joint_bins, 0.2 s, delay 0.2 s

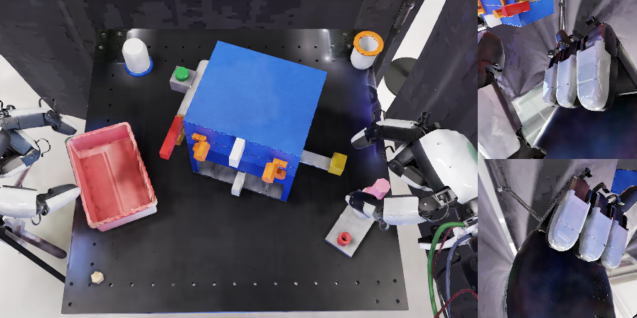R joints -71 -41 42 26 74 -29, 389 -174 139, 18 96 -23, -97 13 -22, 56, tips 31 110 74, 32 29 81, 25 75 6, 39 75 -6, 52 74 -22. L joints 78 -43 51 -21 -78 17, 395 205 149, 17 -95 -25, 98 13 17, 64, tips 22 -112 71, 19 -23 75, 23 -72 9, 39 -70 -3, 56 -67 -12. Camera 149 -8 721, 40 -1 -92, 0 -100 1

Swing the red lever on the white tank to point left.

162 129 120 169 94 69 117 128 128 128 128 128 128 128 128 128 128 128 128 128 128 128 95 135 130 165 160 126 161 128 128 128 128 128 128 128 128 128 128 128 128 128 128 128
